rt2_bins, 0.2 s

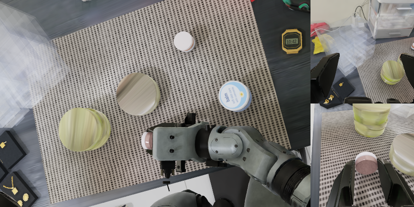R 154 28 29, 27 90 -36, 96 -28 1, 28. L 152 283 225, 90 -34 -27, -35 -94 3, 82. Camera 90 -226 771, 16 30 -94, -24 -91 -33

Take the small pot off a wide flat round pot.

0 128 128 126 127 128 129 201 128 128 128 128 128 128 0
